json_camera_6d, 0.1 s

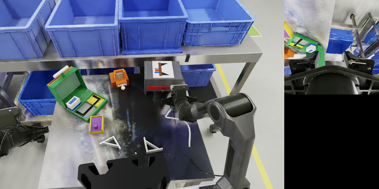R 165 4 940, -6 -33 94, -100 4 -5, 8. L -389 128 653, -17 3 98, -97 19 -17, 63. Camera 739, 0 -66 -76
{"right": {"position": [0.165, 0.004, 0.940], "rotation": [0.027, 0.942, 0.336, -0.998, 0.045, -0.045], "gripper": 0.008}, "left": {"position": [-0.389, 0.128, 0.653], "rotation": [0.191, 0.982, 0.004, -0.967, 0.189, -0.173], "gripper": 0.063}}

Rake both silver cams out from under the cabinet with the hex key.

{"right": {"position": [0.144, 0.000, 0.937], "rotation": [0.018, 0.938, 0.347, -0.998, 0.034, -0.043], "gripper": 0.000}, "left": {"position": [-0.389, 0.128, 0.653], "rotation": [0.191, 0.982, 0.003, -0.967, 0.188, -0.172], "gripper": 0.062}}
